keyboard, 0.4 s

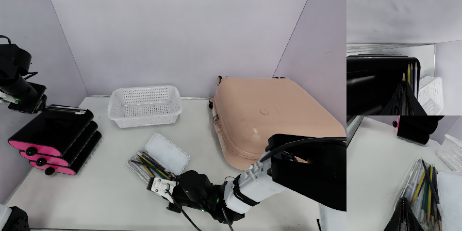R -41 575 260, -79 48 38, 26 -31 92, 0. L -478 379 465, -23 88 42, 12 -40 91, 5. Camera 601, 1 66 75, 100 -2 0

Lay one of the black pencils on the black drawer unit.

L> a3 f6 w5 x5
